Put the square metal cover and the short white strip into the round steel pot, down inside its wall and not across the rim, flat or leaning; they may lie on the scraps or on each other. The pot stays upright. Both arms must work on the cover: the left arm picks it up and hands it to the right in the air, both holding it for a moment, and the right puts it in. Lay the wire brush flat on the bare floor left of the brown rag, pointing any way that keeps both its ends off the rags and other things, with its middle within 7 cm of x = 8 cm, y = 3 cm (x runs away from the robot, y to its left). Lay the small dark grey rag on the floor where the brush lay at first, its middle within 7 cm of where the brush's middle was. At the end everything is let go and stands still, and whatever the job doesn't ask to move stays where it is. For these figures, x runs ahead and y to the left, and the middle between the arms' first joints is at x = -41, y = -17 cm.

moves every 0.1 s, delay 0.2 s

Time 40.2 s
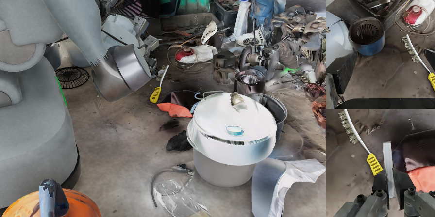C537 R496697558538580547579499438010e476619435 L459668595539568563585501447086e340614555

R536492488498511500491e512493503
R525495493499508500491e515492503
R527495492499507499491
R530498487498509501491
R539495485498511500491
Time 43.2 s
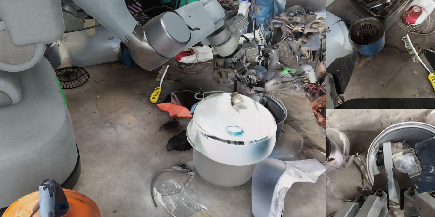C537 R573690525553585500514491401010e496605446 L459668595539568563585501447086e340614555

R510503490e507492497
R510502491
R508503492
R508503492
R508503492
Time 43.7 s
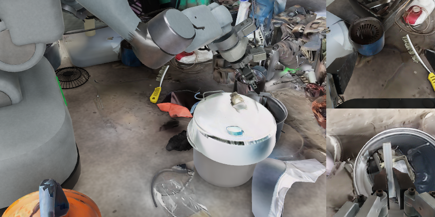C537 R578692521553585500514491401010e497603444 L459668595539568563585501447086e340614555

R508503492
R506502493
R504500495
R502500497
R502500498
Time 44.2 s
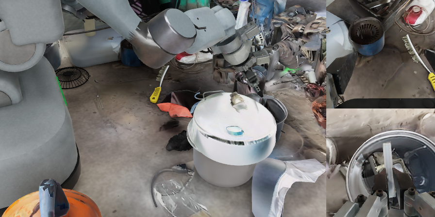C537 R580693519553585500514491401010e498603444 L459668595539568563585501447086e340614555

R502500498
R502500498
R502500498
R501500498
R501500499
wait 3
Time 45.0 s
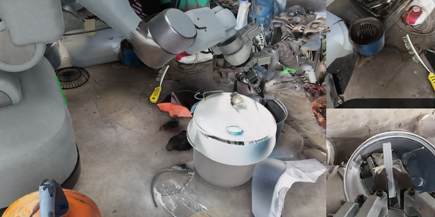C537 R581693518554584500514491401010e498603444 L459668595539568563585501447086e340614555

hold
R499507499
R499514498
R496521496
R496522495
R497516496
R497512497
R497511498
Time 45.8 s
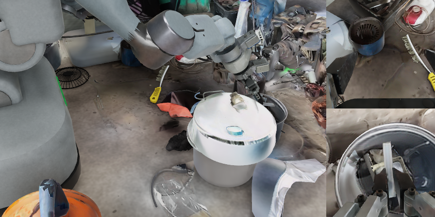C537 R580700517554584500514491401010e497604445 L459668595539568563585501447086e340614555

R497512498
R498510498
R498509498
R497509498
R497507499
